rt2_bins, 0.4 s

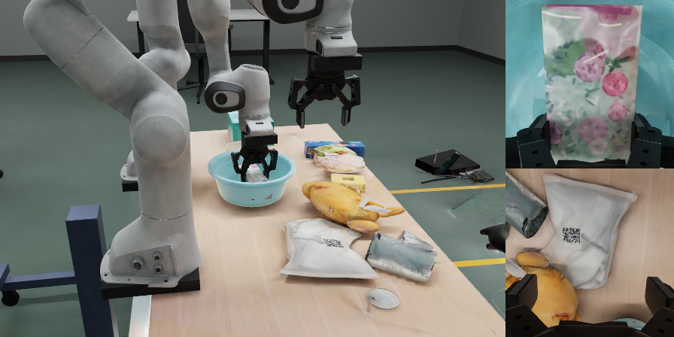R 335 -248 336, 2 2 -100, -100 2 -2, 85. L 247 85 53, 1 -7 -100, -100 -10 0, 52. Camera 36 -1167 658, 15 90 -41, 99 -16 1

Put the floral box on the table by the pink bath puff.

0 128 128 128 128 128 128 0 128 128 130 128 128 129 222
